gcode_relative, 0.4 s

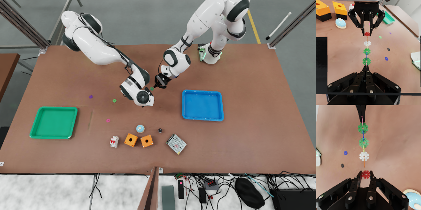R 474 -142 109, -29 -21 -93, 71 60 -36, 30. L 352 -7 110, 14 -64 -76, -69 -61 38, 2. Camera 848 29 1043, -34 -1 -94, 0 100 -1

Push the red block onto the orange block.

T1 G91 G1 X-3.7 Y3.2 Z0.8 A0.0 B0.0 C0.0 S0.4
T2 G91 G1 X0.0 Y0.0 Z0.0 A0.0 B0.0 C0.0 S0.0
